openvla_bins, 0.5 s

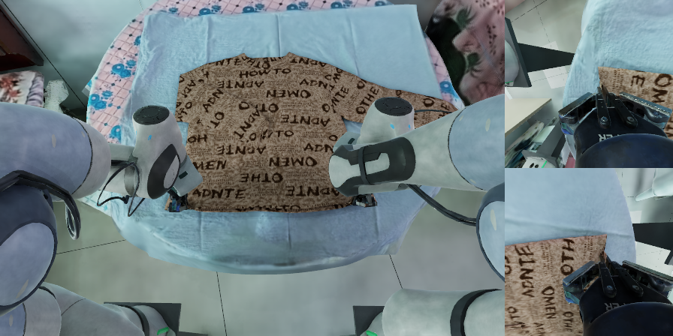R 279 86 943, 4 60 80, 10 80 -60, 9. L -185 100 954, 2 59 81, 5 -81 59, 9. Camera 933, -4 -44 -90

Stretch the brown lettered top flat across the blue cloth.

128 128 128 129 129 128 1 128 128 128 128 128 127 0
